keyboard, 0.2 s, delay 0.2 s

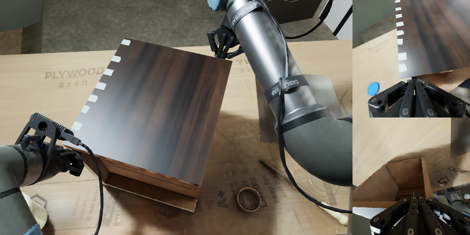R 129 581 543, -31 87 -39, 87 10 -48, 0. L -251 582 237, 15 87 47, 89 9 -45, 1. Camera 902, 0 86 51, 100 0 0

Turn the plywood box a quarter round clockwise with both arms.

R> d1 f1 s1 x1 L> a2 w2 e1 x1
